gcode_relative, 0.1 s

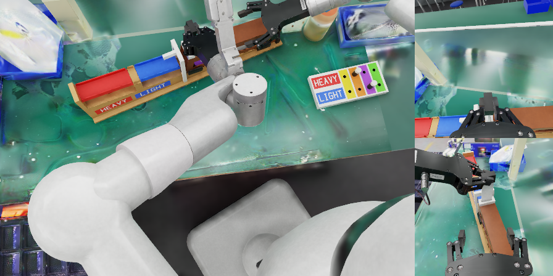R 509 -183 194, 32 85 -42, 93 -36 0, 70. L 560 -66 217, 90 -6 -43, -13 -98 -14, 14. Camera 192 124 948, 19 -12 -97, -53 -85 0

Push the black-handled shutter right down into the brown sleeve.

T1 G91 G1 X0.0 Y0.0 Z0.0 A0.0 B0.0 C0.0 S70.6
T2 G91 G1 X-0.3 Y0.4 Z-1.2 A0.0 B0.0 C0.0 S0.0
